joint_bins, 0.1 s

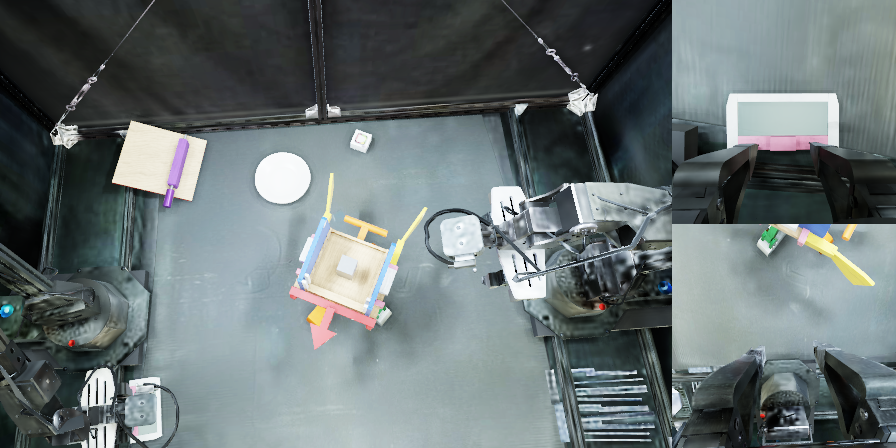R joints -1 -31 21 1 86 -1, 2 -228 279, -1 22 -98, 100 2 0, 44. L joints -76 -14 61 14 41 -93, -179 393 27, 0 -17 -99, -100 -9 1, 47. Camera -160 -4 981, 32 -1 -95, -7 -100 -1

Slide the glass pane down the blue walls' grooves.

128 128 128 128 128 128 169 128 128 128 128 127 127 177
